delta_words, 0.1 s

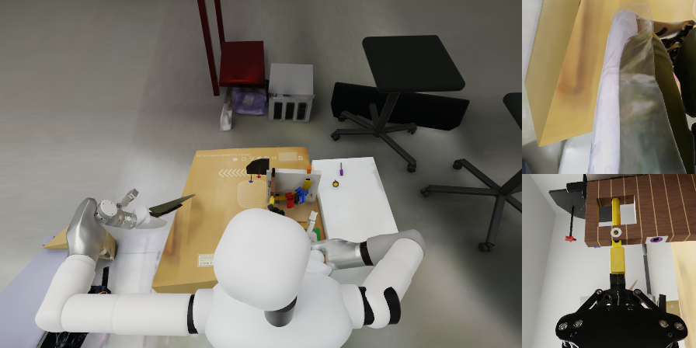R 22 1085 589, -56 -7 83, -12 99 0, 0. L -406 1137 527, 47 86 21, 83 -51 23, 70. Camera 1250, -1 83 56, 100 1 0

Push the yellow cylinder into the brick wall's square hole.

R away 2 tipaway 0 L right 0 tipaway 0
